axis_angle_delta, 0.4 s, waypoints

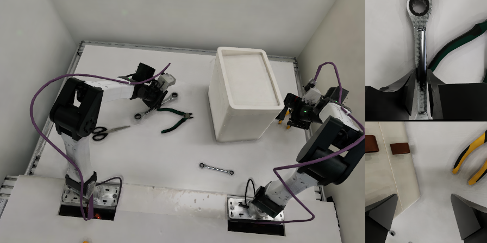R 348 -412 99, 55 33 -77, -4 -91 -42, 90. L 406 111 35, 38 -43 -82, -72 -70 3, 17. Camera -123 -25 896, 46 2 -89, 8 -100 2

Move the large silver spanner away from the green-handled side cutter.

right position: 0.0 0.0 0.0
left position: -11.3 -8.5 3.7; rotation: -0.12 -0.14 -0.98 29.7; gripper: 0.0
